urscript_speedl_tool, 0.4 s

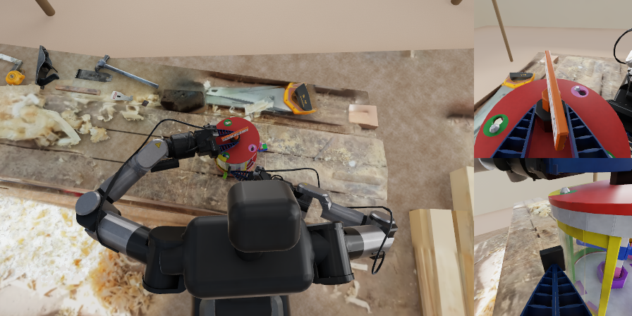R -5 1156 306, -90 18 41, 43 13 89, 0. L -5 1052 410, 93 24 28, 29 0 -96, 37. Camera 1271, 1 95 30, 100 -1 0

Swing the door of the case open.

speedl(in_tool([0.008, -0.011, 0.051, -0.19, 0.02, -0.30]), a=5) # right
rq_move(255) # right
speedl(in_tool([0.000, 0.000, 0.000, 0.00, 0.00, 0.00]), a=5) # left
rq_move(191) # left
